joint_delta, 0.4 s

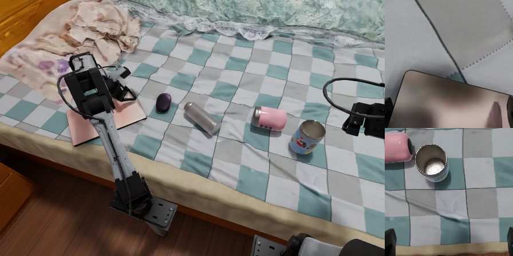R joints -13 76 97 -83 -7 -12, 272 -274 304, 47 1 -88, 0 -100 -1, 98. L joints 48 150 131 -74 40 72, 411 518 26, 45 -46 -77, -47 -85 23, 98. Camera -113 8 699, 54 21 -82, 35 -94 -1

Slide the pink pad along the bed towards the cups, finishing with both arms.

L473469466481466523500
